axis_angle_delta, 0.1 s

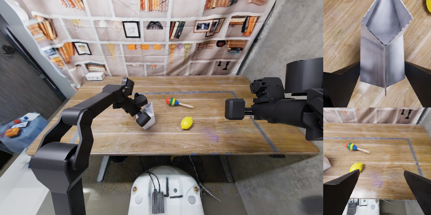R 352 -250 266, 75 -1 -66, -1 -100 0, 86. L 477 140 72, 25 -34 -91, -78 -63 3, 73. Camera 84 35 549, 69 0 -72, -1 -100 -1

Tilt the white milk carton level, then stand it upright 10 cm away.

right position: 0.0 0.0 0.0; rotation: 0.75 -0.52 -0.40 0.2
left position: 0.0 0.0 0.0; rotation: 0.62 -0.35 0.70 0.2; gripper: 7.3
